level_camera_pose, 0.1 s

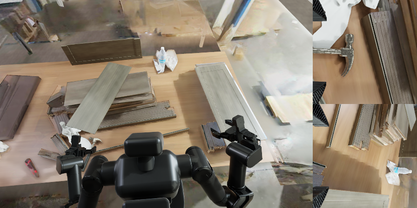R 356 955 473, -39 60 70, 88 0 48, 105. L -528 1214 435, 9 80 59, 99 0 -15, 105. Camera 1289, -2 83 55, 100 2 0
R589739368461560570588500548105 L368804359509580559599500485105

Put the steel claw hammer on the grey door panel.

L368804359509580559599500485101
